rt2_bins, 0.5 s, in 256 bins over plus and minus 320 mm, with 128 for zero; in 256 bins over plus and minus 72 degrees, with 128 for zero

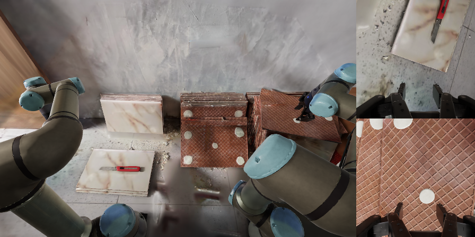R 470 -508 310, 30 -5 -95, -94 18 -30, 59. L 371 691 218, -28 -9 -96, -91 -29 29, 49. Camera -128 58 930, 67 4 -74, 4 -100 -3

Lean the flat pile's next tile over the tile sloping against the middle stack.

0 96 130 119 119 84 130 81 128 128 128 128 128 128 111
